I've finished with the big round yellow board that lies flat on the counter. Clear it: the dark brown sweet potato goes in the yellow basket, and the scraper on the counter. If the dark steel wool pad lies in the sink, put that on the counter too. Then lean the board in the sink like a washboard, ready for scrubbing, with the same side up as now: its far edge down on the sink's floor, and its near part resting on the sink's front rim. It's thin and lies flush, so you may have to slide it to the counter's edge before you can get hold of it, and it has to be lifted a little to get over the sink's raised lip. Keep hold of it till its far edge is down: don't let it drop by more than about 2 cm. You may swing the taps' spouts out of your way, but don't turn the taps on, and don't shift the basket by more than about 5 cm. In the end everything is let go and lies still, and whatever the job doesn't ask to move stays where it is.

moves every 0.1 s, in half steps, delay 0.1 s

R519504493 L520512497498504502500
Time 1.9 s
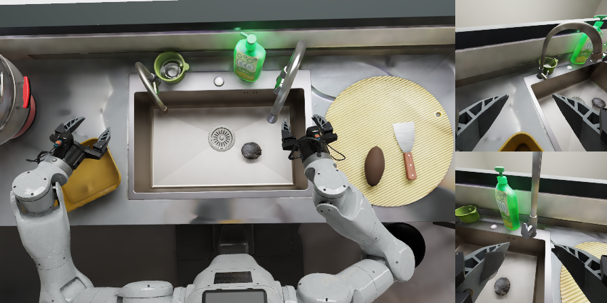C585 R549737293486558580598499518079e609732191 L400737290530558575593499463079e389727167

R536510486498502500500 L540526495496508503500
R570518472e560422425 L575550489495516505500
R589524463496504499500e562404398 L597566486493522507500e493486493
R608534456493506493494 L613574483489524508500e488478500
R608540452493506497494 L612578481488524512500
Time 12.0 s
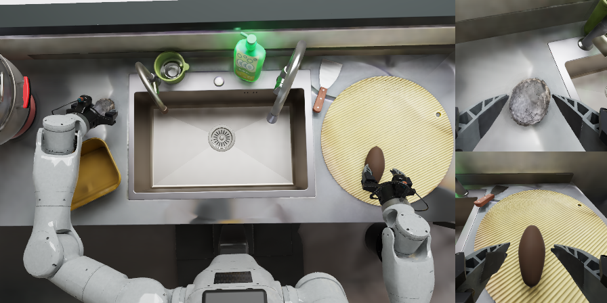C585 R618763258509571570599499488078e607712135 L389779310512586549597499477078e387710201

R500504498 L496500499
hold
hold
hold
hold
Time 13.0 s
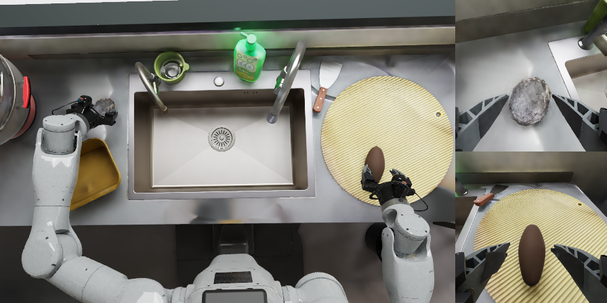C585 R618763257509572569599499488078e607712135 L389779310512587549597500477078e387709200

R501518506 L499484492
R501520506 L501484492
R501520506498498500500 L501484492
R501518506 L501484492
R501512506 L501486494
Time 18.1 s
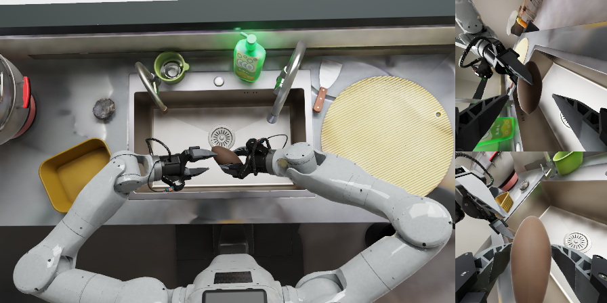C585 R495761263419558508548559565064e603679224 L485755262588545512465581453078e384708191

hold
L522510500
L543520501500502500500
L553524499
L551526502
L543522501
L535518500
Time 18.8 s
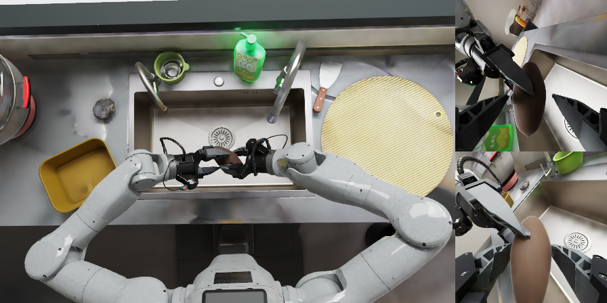C585 R495761263419558508548559565064e603679224 L496760263588546511464581453078e386713196

L516510501500502498460
L504502499500502498460
L498502500500500500460
L496502501498498500460
L496502501498498500460
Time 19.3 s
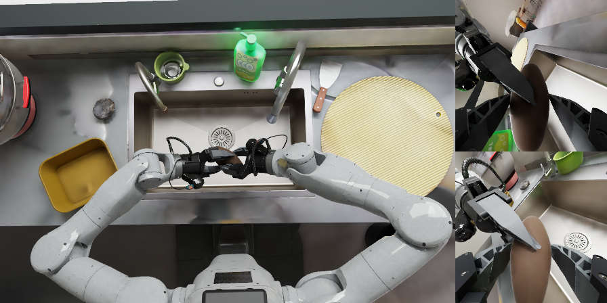C585 R495761262419558508548559565064e603679224 L499761263589544510465581454063e388716199

L496502501500500502460
hold
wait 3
R502502502500500498516
R502502502500500500516
R500500502500500500513
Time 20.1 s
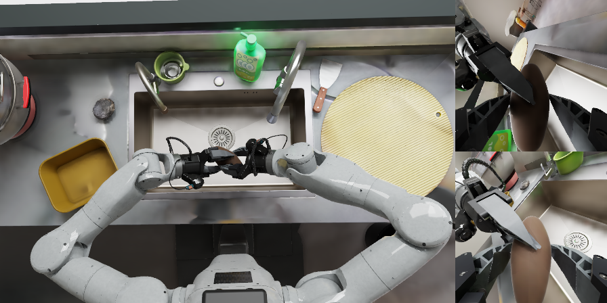C585 R495761262419558507548559565076e603679224 L498762263588546510464581453063e388715198

L504494501
L504494501
L504496499
L504496499
R520488497 L478494516
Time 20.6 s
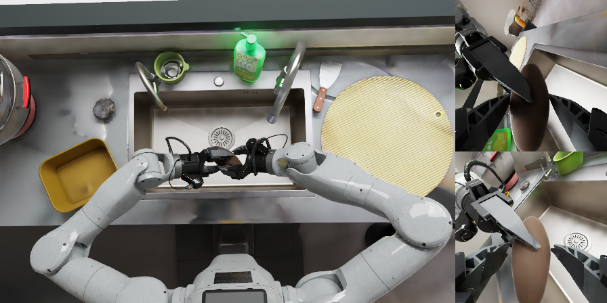C585 R495761263419558508548559565078e605678222 L498762263588546511464581453063e387714197

R540472495 L453492534
R578472503505512493500 L404492532484478501490
R603480511508524485500 L377488514468460501490
R614490513509534480500 L365490492458452505490
R614498517512540478500 L368488477456448503490
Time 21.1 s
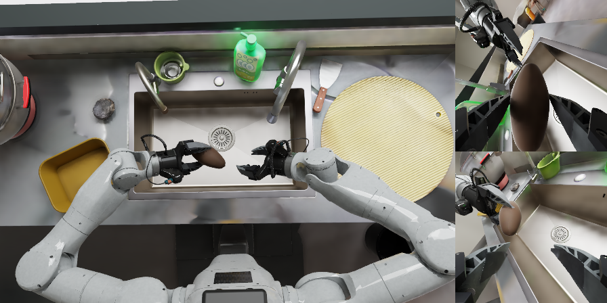C585 R516758265428566521564550558078e614681206 L475758267585548521478569431063e383704187

R614502515512540478500 L367488471454448504490
R612500516511540478500 L369488471454448504490
R612500518511540478500 L368488475454448504490
R612500518512540478500 L368488475454448504490
R611502520512542478500 L365488480462454504490e514432451
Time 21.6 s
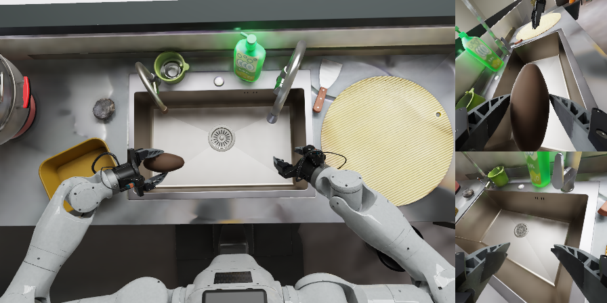C585 R545760269457577547589528536078e623694182 L445755261572561534514535408063e380687167

R609502522512542478500e490568439 L359490481468460503490e514440465
R607506531512540476500e493538473 L355496480472468505490
R600506542512542476500 L353496482478474504490
R596510553510544476500 L352496486480476503490
R589514560507546479500 L350496487480476503490
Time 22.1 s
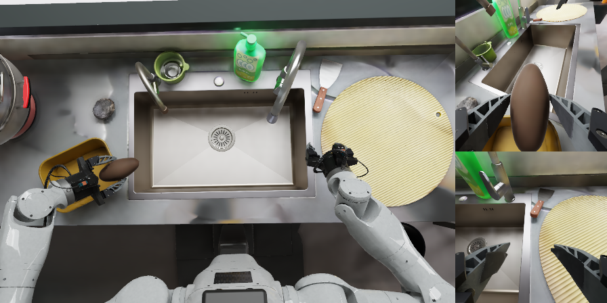C585 R574762278498575566600505498078e622701175 L410753256560571537542511410063e383677160

R585514571503548481500 L356506488480474501490
R580512580501546482500 L362516487482474501490
R572512589501546482500 L399550488490486502490e491520534
R561514597503548483500 L432578493496494501490
R554516605504548485500 L462588490
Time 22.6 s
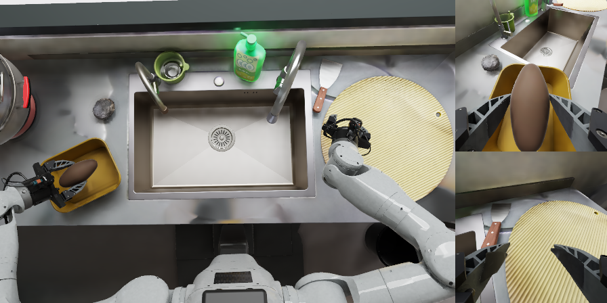C585 R597764301542570558586492449078e610677211 L378761253553576537556501417063e381681165

R550518607502548488500 L470582489
R550516605504548487500 L483564493
R550516603504546487500 L493550493
R541526576503532491500e407556572 L495524495500500502517
R535532551501520494500e431552546 L495508495498500502517
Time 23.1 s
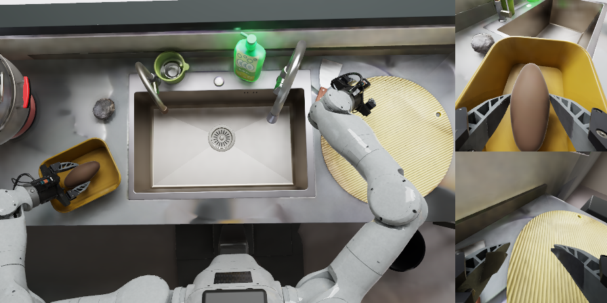C585 R609768325567564538558487419078e589684236 L375775252553576537557500418065e380687170

R539536530499508494500 L486472488498500500514
R536542522 L479446481
R531542513 L462408478
R524536510 L457384473
R519516507 L458390479
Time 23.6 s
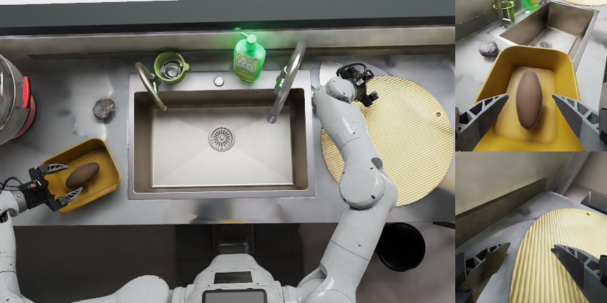C585 R617779331568564535554487417078e579693242 L370758248554577535556499417078e381683167

R513498504 L465412484
R504496501 L480454491e506476497
L489484496e504482501
L497504492
L497502494
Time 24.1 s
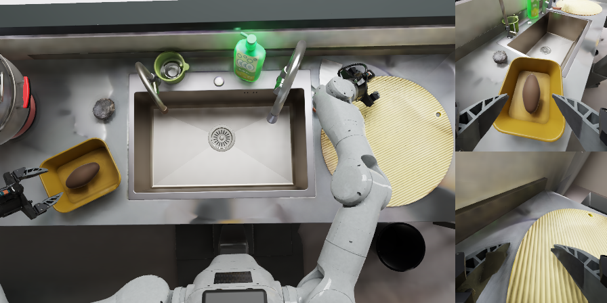C585 R618779331570563535554485417078e576693243 L366747246553576536557500418078e382678165

L497502496
L497502496
L499502496
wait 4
R502504500500492502500
R504512499500484502500
R511514494500486502500
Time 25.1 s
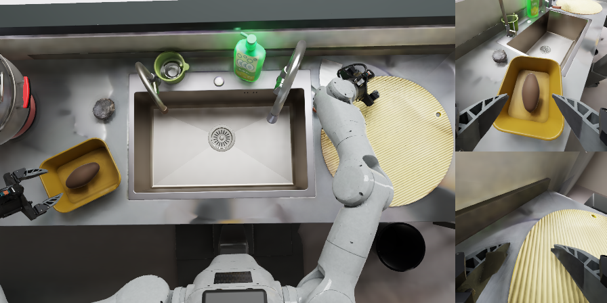C585 R618779332567563539560486421078e577692243 L365747246553577536557499418078e382677165

R509512494498488502500e536500484
R509508494500492500500e530506487
R504514489
R510514472
R517510457
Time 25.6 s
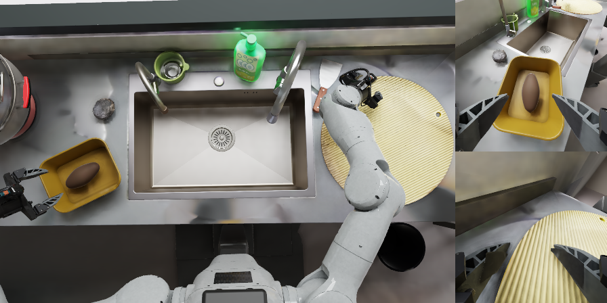C585 R620781330564563544564487425078e584690239 L365747245553577536557499418078e382677165

R517512434
R511514421
R513518411494504501500
R512522435494504501500
R511518433494504499500
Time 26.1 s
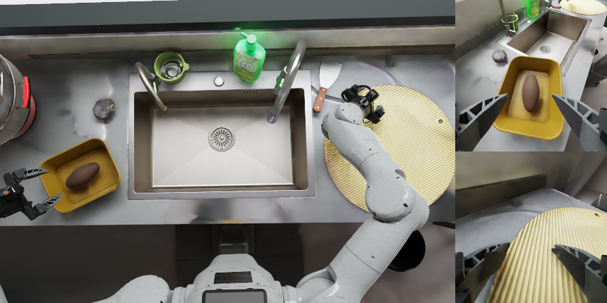C585 R621781319563563546565489425079e593683234 L365747245553577536557499418078e382677165

R510522401494504499500e541480467
R508522391490504502500
R509520419492504501500
R508522428492504499500
R504522428492504499500
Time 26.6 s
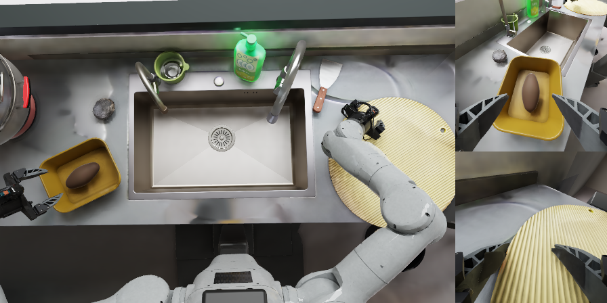C585 R620781305563562546565489425080e599679228 L365747245553577536557499418078e382677165

R504524428492504499500
R503530410492504499500e517492481
R505530430490504502500
R505542398488506500500e515492483
R504536426488504502500e507494493
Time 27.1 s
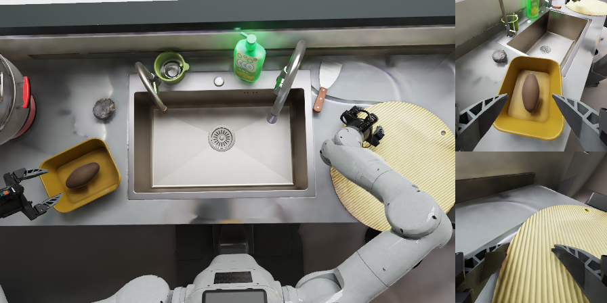C585 R619781300564561547565490425080e600678227 L365747245553577536557499418078e382677165

R507526446490504500500
R506526448490504500500
R506524450488504500500
R506524450488504500500
R506526452490504502500
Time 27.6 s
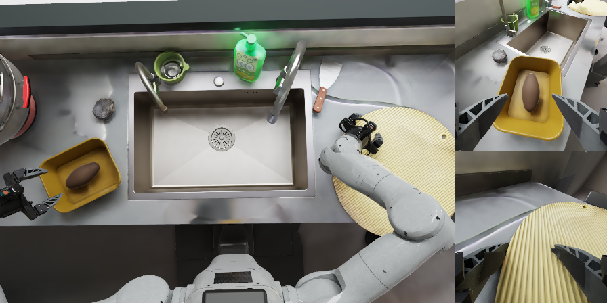C585 R619781295564561547565490425080e601676225 L365747245553577536557499418078e382677165

R507524454490504502500
R507524458490504500500
R508522462490504500500
R508522464490504500500
R509522466490504500500
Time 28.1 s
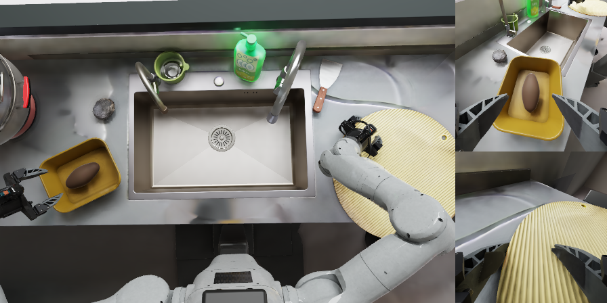C585 R618781293563562547565490425079e602676224 L365747245553577536557499418078e382677165

R500500500500500500500
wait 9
R505500491
R507500483
R514500475
R517500471
R516500473
R514500477
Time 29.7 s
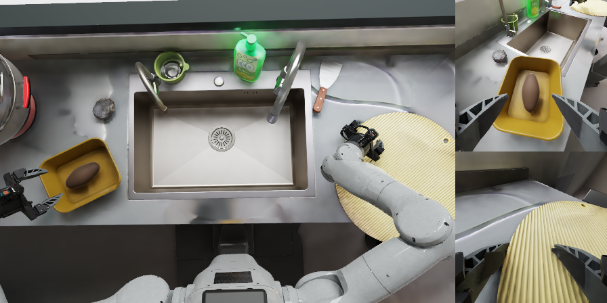C585 R620781288563562547566490425080e605674219 L365747245553577536557499418078e382677165

R511470482508504509500
R507440483515508518500
R509420456527510528492
R500444465522506521493
R497450444525508528500
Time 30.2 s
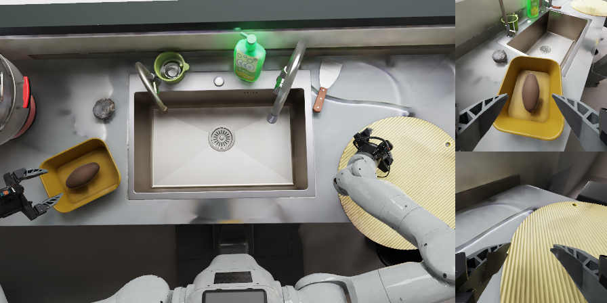C585 R622772280557565550562505422074e613669203 L365747245553577536557499418078e382677165

R506450412534510535495
R509464369540514544495e494424341
R517468345542516546493e472418334
R526468327547520549495e456424323
R530468317547524551493e441438317
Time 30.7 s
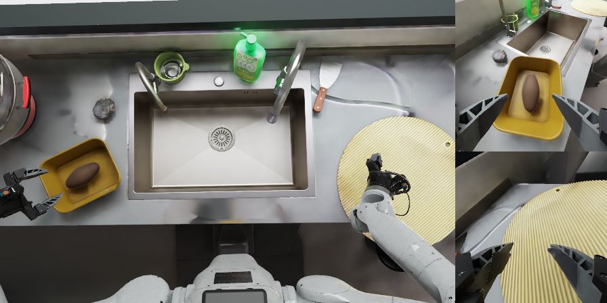C585 R623766256541566563552541425064e613658174 L365747245553577536557499418078e382677165

R529470311549526553495e430452323
R529472311549526553493e427468342
R528476315545526551495e430484370
R534490326540524546493e451508403
R533506346535520539495
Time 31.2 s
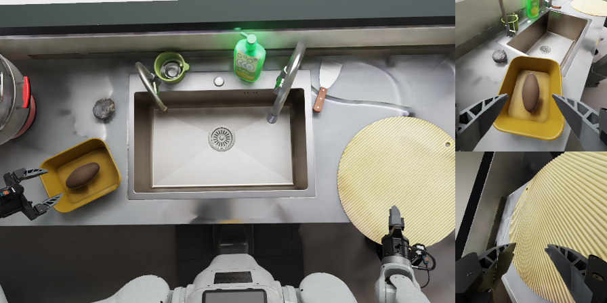C585 R627761215525553581513581443054e603655143 L365747245553577536557499418078e382677165

R522538375548510522494
R514564392566504507495
R500588415568500507494e514726415
R499594431566500505500e462742417
R503580467547502502500e450692443
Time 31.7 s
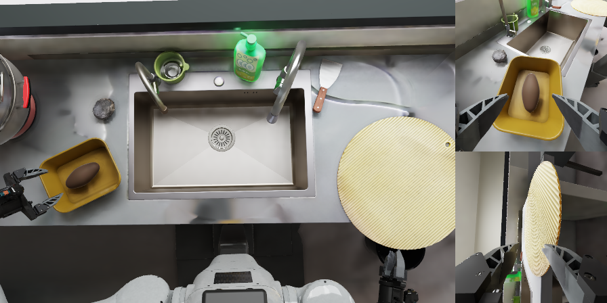C585 R630772188523511597500599489045e604684128 L365747245553577536557499418078e382677165

R502576498524502500500e455642471
R505536515510502498500
R506506509
hold
hold
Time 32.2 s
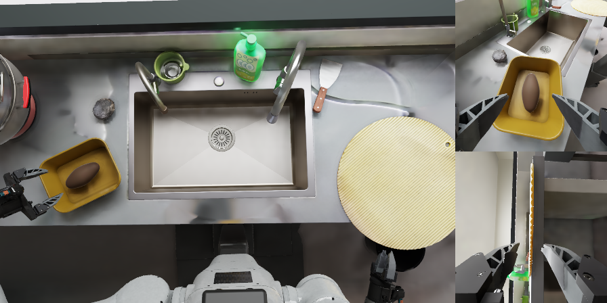C585 R630782188524501597499600500045e597706122 L365747245553577536557499418078e382677165

hold
hold
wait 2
R511496527502500498494
R519496554502500498494
R523494577502498500491
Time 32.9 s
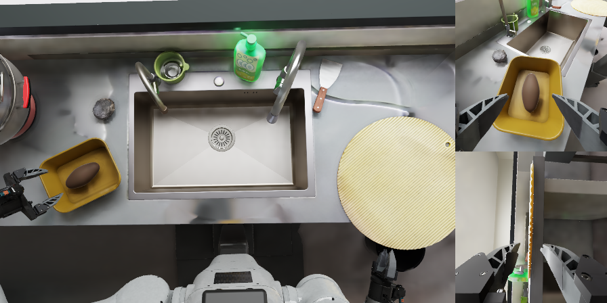C585 R632782191524501597500600499041e598706122 L365747245553577536557499418078e382677165

R522494582502498500493e496520503
R515494566504498499489e487522496
R516490548506502499492
R506496523502500500470
R499494508500498500473
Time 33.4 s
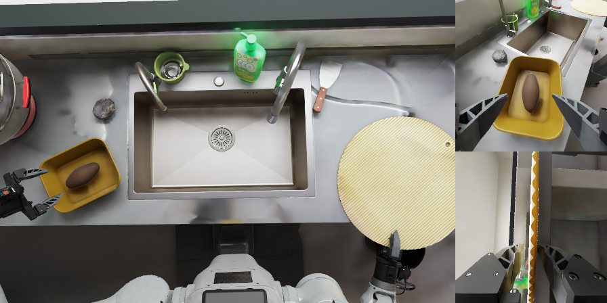C585 R636782206524500597501600500020e598710124 L365747245553577536557499418078e382677165

R498498500500500500487
R498498500500500500495e493502495
R498498500500500500495
R500498500502500500495
R500498500
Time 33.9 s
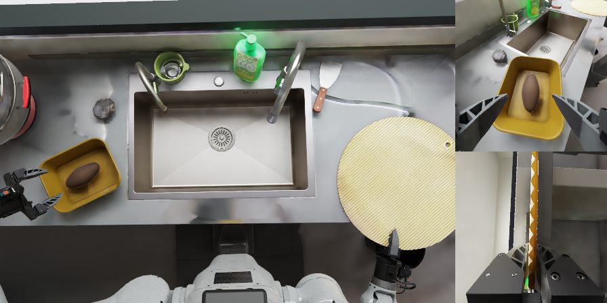C585 R636782206524500597501600500006e598709123 L365747245553577536557499418078e382677165

hold
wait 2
R498476502504500499495
R496456503506500501495
R480438503510498500495
R464432502510498500495
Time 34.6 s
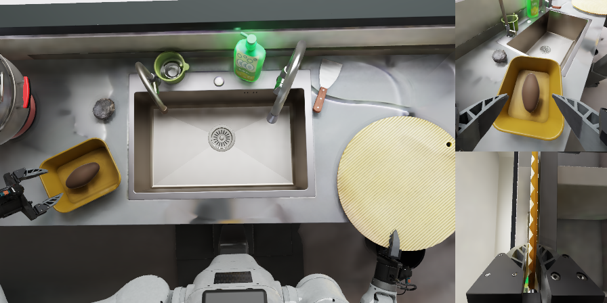C585 R634776206523498597500600502006e596706121 L365747245553577536557499418078e382677165

R423448499508494501495e464466465
R392466496504490499495e453474461
R375474494502490500495
R373474495502492502495
R368478498502482502495
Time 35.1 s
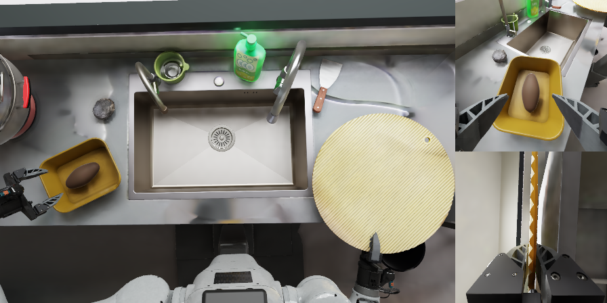C585 R607768205515496599501600504006e589698115 L365747245553577536557499418078e382677165

R370482501502474502495
R373488507500468502495e493492495
R374494509500464502495e498498498
R375494519500462502495
R377494529498462500495
